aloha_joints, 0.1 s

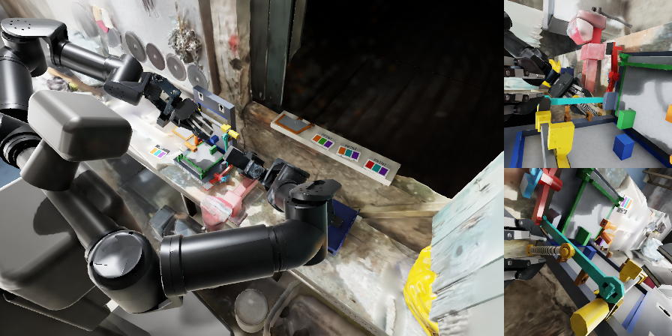R joints 91 -141 -54 -93 -39 -17 0, 486 10 79, 30 86 -42, 83 -1 56, 24. L joints 61 117 50 -123 -98 -12 21, 415 76 212, 19 -82 -54, 97 24 -1, 20. Camera 12 -461 824, 48 41 -77, 65 -76 0
[1.057, 2.039, 0.869, -2.143, -1.714, -0.206, 0.363, 0.19, 1.595, -2.467, -0.948, -1.627, -0.681, -0.303, 0.005, 0.23]

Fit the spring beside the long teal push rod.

[1.057, 2.039, 0.869, -2.143, -1.714, -0.206, 0.363, 0.19, 1.592, -2.464, -0.948, -1.631, -0.682, -0.304, 0.005, 0.24]
